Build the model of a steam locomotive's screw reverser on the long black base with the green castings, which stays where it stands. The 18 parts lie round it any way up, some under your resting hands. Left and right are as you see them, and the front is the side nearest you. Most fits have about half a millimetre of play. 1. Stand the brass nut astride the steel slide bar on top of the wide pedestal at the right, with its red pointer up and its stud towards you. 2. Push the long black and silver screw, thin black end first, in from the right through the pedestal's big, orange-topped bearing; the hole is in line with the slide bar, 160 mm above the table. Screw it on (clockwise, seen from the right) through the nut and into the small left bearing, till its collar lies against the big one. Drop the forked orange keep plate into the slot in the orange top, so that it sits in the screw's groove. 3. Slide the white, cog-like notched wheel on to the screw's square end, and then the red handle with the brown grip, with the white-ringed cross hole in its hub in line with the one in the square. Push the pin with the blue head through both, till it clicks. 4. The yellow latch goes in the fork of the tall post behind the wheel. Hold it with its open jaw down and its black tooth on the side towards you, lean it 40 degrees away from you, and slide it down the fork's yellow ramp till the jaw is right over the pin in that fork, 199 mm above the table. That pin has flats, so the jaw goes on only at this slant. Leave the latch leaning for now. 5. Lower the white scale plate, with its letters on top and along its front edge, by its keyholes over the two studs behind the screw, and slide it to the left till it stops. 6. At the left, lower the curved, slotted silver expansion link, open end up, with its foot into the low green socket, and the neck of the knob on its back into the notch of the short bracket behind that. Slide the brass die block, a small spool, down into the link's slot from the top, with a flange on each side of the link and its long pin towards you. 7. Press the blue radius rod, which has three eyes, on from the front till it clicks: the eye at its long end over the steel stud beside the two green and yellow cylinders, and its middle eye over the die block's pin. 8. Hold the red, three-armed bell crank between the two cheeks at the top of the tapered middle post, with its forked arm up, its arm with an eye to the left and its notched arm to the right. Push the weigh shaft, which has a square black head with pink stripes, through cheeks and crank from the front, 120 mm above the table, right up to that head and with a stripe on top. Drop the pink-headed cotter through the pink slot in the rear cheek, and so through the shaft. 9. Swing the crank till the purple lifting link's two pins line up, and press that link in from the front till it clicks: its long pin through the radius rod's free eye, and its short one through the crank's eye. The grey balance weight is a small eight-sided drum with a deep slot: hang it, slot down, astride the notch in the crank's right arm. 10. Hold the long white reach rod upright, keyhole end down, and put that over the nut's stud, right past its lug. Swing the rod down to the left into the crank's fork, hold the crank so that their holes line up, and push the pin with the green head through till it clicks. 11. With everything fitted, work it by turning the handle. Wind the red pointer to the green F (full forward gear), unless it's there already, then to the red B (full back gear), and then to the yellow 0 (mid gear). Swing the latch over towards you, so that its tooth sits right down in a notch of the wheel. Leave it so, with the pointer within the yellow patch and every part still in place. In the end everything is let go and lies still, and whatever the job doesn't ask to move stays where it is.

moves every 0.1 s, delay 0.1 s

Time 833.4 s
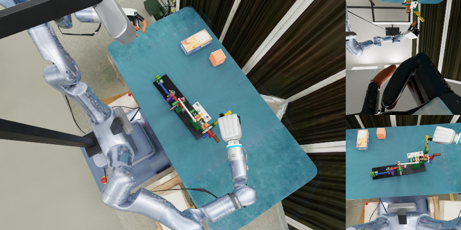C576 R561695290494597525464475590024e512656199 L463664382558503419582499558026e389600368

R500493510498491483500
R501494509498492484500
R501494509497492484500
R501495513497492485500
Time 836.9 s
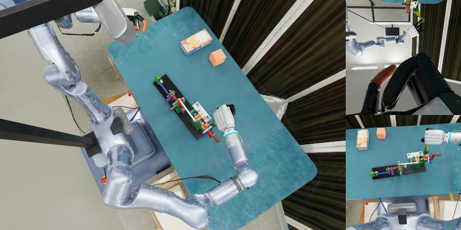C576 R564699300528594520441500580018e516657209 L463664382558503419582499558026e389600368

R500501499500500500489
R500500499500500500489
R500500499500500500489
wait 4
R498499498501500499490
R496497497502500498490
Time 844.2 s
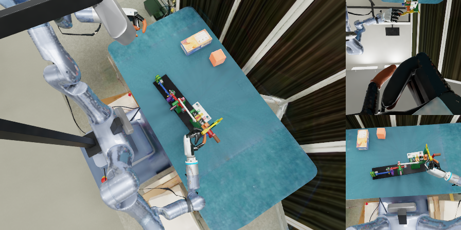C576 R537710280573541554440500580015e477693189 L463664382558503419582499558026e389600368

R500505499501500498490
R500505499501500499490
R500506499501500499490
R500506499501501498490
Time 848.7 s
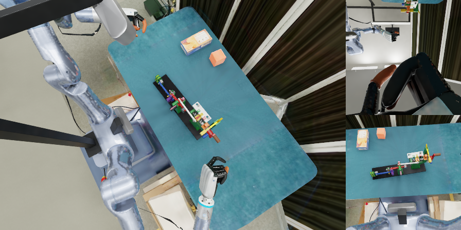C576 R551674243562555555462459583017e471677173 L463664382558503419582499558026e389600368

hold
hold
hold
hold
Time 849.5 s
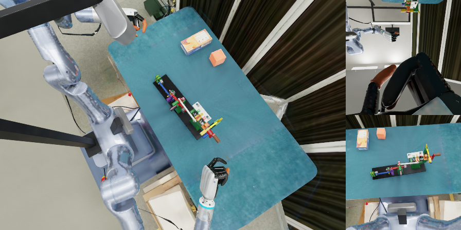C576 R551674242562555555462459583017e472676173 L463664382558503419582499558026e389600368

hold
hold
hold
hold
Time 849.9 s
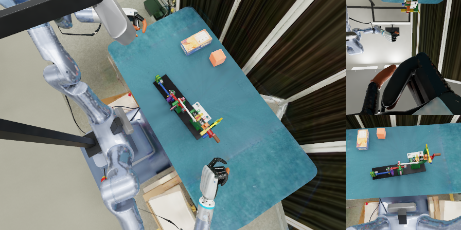C576 R551674242562555555462459583018e472676173 L463664382558503419582499558026e389600368

hold
hold
hold
hold
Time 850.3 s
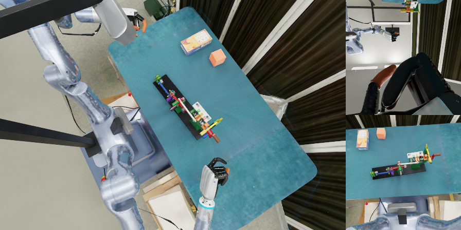C576 R551674242562555555462459583018e472676173 L463664382558503419582499558026e389600368

done
